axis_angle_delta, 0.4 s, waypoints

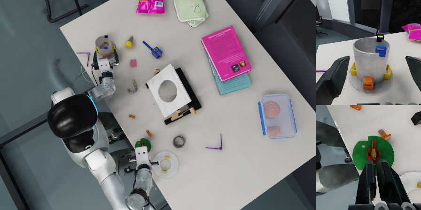R 147 -157 61, 31 64 -70, 90 -44 0, 3. L 231 324 73, 42 91 -2, 91 -42 0, 82. Camera 157 -260 1229, 12 20 -97, 85 -53 0

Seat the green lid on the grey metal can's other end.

right position: 0.0 0.0 0.0; gripper: 0.0
left position: 0.2 1.6 -1.1; rotation: 0.15 -0.11 0.98 6.4; gripper: 8.3
